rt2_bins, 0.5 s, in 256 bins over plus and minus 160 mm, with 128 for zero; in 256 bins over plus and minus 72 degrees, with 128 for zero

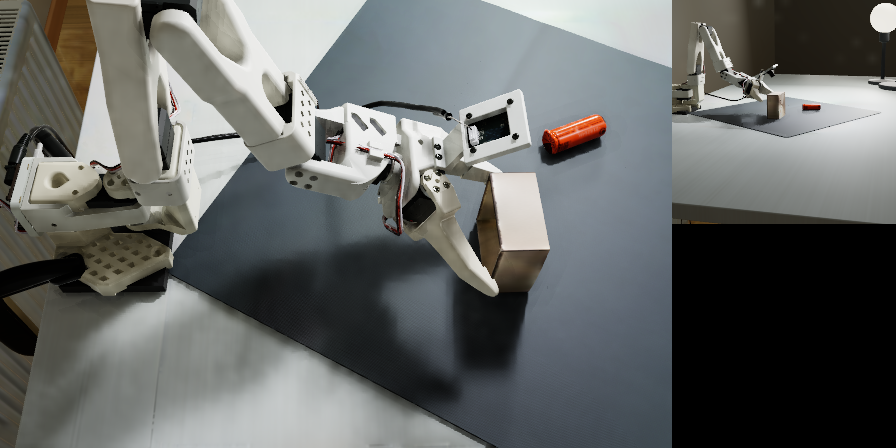R 272 -4 49, 92 2 -39, -2 100 2, 84. Camera 151 -281 476, 0 52 -85, 100 -1 0

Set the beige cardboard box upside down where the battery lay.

0 124 128 136 127 189 129 62
